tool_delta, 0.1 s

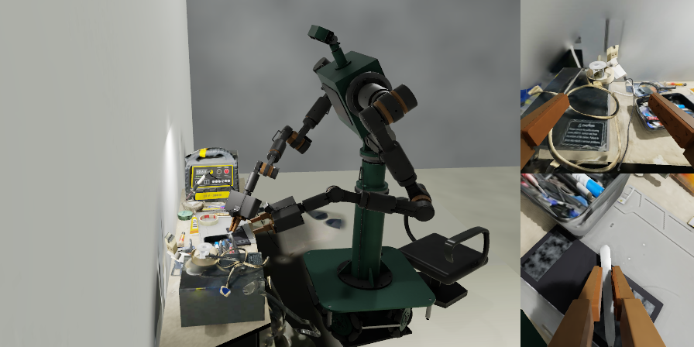R -112 861 1701, -37 82 -43, -79 -4 61, 7. L -14 671 1348, -93 34 -12, -12 2 99, 72. Camera 898, 0 34 94, 100 0 0

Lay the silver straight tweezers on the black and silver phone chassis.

R500496501501500501498 L500500500
